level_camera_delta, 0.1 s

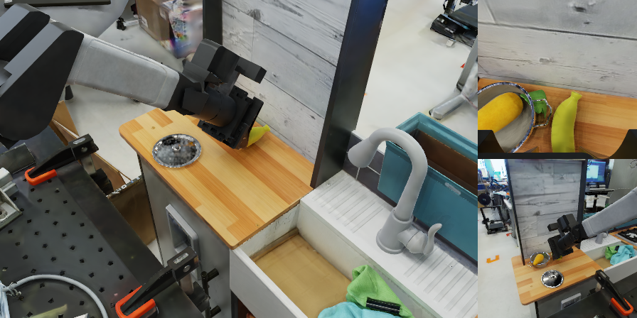R -10 595 645, 44 71 55, 76 2 -65, 49. Camera 626, 0 71 71, 100 0 0

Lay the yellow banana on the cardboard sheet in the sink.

R508507504500499499501
